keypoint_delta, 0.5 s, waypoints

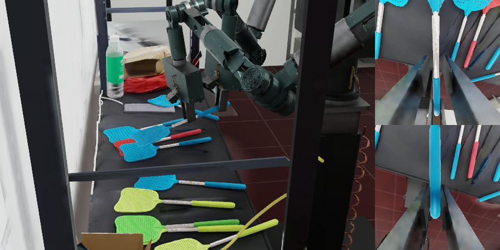R 94 519 1234, -7 100 -4, -42 1 91, 12. L 5 532 1193, 15 99 7, -42 0 91, 18. Camera 658, 0 42 91, 100 0 0

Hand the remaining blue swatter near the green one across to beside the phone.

R500500500495500511505500489 L497485498501500497498500505
